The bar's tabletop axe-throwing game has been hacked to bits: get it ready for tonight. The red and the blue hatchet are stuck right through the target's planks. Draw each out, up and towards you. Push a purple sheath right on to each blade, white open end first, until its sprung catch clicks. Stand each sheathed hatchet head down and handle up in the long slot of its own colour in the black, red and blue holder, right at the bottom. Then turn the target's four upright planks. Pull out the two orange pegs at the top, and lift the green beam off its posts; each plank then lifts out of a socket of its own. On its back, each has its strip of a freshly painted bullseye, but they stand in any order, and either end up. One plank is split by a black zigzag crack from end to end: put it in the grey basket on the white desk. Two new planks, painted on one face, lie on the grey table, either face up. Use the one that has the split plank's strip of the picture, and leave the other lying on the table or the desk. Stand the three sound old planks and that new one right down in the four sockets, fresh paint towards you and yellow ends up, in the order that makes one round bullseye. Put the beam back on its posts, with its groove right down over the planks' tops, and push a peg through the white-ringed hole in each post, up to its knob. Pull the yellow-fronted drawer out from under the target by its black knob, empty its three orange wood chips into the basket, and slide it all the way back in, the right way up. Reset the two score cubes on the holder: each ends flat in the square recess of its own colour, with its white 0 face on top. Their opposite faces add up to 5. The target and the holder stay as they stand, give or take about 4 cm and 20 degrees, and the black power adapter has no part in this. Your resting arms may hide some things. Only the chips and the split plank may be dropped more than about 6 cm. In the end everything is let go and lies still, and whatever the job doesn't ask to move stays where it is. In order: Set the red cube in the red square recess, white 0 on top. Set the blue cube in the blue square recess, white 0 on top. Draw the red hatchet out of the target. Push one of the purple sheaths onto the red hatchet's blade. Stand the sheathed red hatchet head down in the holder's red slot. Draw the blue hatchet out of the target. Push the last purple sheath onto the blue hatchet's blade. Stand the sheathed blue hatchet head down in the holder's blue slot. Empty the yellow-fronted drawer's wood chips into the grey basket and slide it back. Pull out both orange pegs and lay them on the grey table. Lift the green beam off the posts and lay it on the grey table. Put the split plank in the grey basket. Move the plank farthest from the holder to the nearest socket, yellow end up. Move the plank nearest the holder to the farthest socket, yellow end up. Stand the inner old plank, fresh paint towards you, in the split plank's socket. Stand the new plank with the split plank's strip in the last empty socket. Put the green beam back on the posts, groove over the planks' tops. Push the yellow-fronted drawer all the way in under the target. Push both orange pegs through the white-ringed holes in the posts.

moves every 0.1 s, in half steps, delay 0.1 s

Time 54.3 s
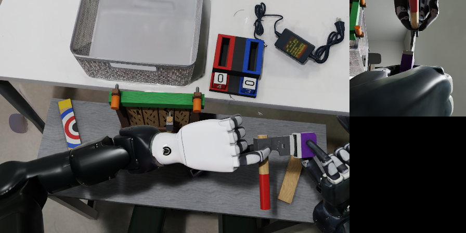C570 R562658298425471559514405470016e613706222 L544652293593527524535414462014e436673280

hold
hold
hold
hold
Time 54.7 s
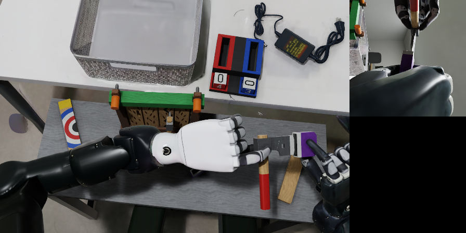C570 R562658298425470559514406470016e611707222 L544652293593527524535414462014e436673280

R500500500
R500502502
R498500500
R494496497502498500490
R494496497
R494496499e484510498
R490496499e482512498
R486496498
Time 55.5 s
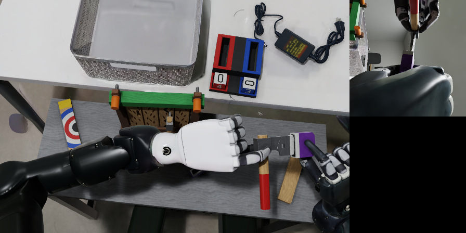C570 R561657298424470558514406470016e610707222 L544652293593527524535414462014e436673280

R488500497
R488498497
R484496498
R482496498
